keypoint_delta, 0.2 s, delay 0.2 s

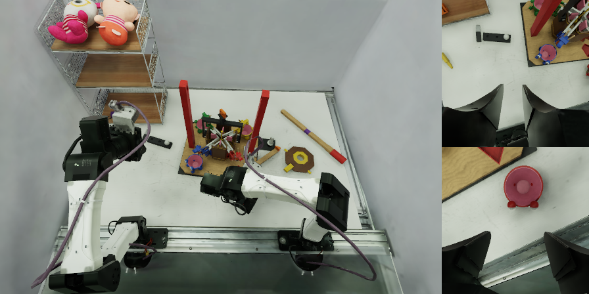R 75 850 290, 21 90 39, 84 4 -53, 84. L -247 678 397, 26 63 73, 96 -8 -27, 31. Camera 953, 2 86 51, 100 -3 0

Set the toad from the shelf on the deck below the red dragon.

R507505501510497510517490503 L502488497510484504520485507
